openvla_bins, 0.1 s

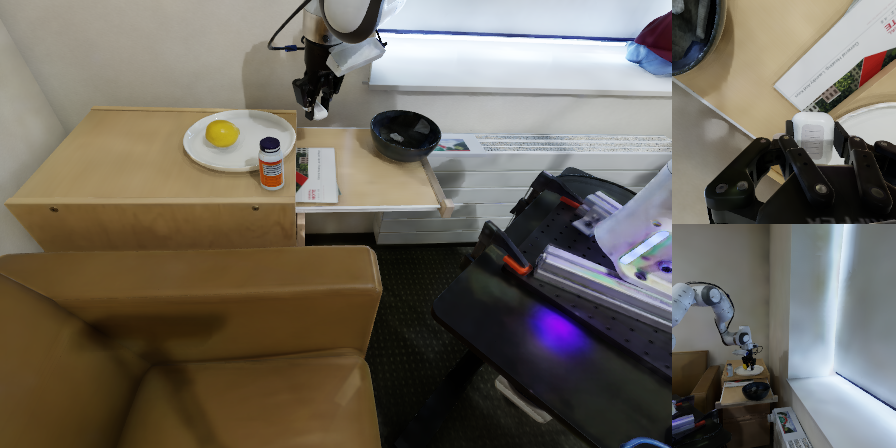R -44 -264 782, -13 61 78, -70 50 -51, 41. Camera 503, 6 -70 -71

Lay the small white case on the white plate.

118 129 125 127 128 126 3
